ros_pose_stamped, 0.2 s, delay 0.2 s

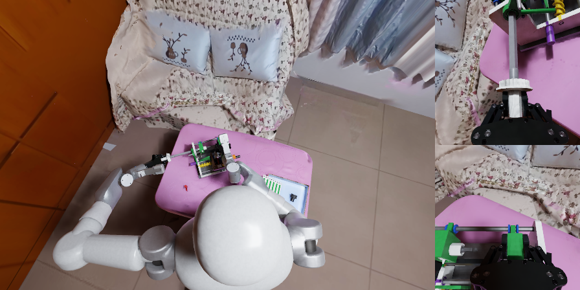R 508 0 158, 85 18 -50, 20 -98 0, 22. L 442 313 137, 54 -62 -57, -80 -16 -58, 19. Camera 46 33 1262, 37 -1 -93, -7 -100 -2
right_pose: {position: {x: 0.5079, y: 0.0003, z: 0.1585}, orientation: {x: -0.861, y: -0.088, z: -0.499, w: 0.054}}
right_gripper: {position: 0.0219}
left_pose: {position: {x: 0.4419, y: 0.3134, z: 0.1372}, orientation: {x: 0.603, y: -0.647, z: 0.466, w: 0.016}}
left_gripper: {position: 0.0189}

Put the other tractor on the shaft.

right_pose: {position: {x: 0.5145, y: 0.0011, z: 0.1583}, orientation: {x: -0.861, y: -0.087, z: -0.499, w: 0.054}}
right_gripper: {position: 0.0000}
left_pose: {position: {x: 0.4419, y: 0.3136, z: 0.1370}, orientation: {x: 0.604, y: -0.646, z: 0.466, w: 0.016}}
left_gripper: {position: 0.0000}
